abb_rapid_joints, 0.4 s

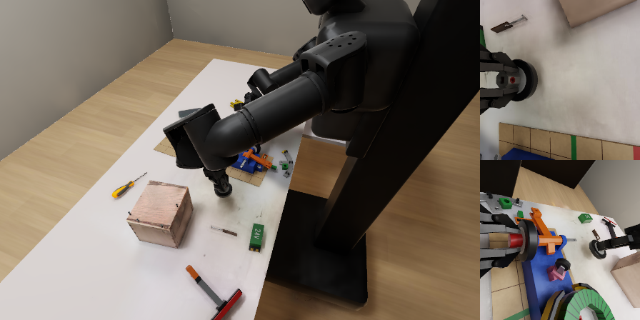R joints -13 -42 47 -101 -22 36 56, 246 -72 78, -28 74 -61, 86 -10 -50, 23. L joints -76 42 -117 -88 147 44 52, 300 204 79, -26 4 -97, -15 -99 0, 24. Camera 57 743 851, 21 -65 -73, -95 -31 0
T_ROB_R: MoveAbsJ [-13.3,-42.3,47.5,-100.7,-22.2,36.5,56.0], vmax, fine, tool0;
T_ROB_R: g_MoveTo 23.2;
T_ROB_L: MoveAbsJ [-76.4,42.4,-116.6,-88.0,147.4,43.6,51.6], vmax, fine, tool0;
T_ROB_L: g_MoveTo 23.9;

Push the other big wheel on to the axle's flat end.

T_ROB_R: g_MoveTo 0.0;
T_ROB_L: MoveAbsJ [-76.0,48.6,-115.1,-96.8,132.1,42.7,40.7], vmax, fine, tool0;
T_ROB_L: g_MoveTo 0.0;
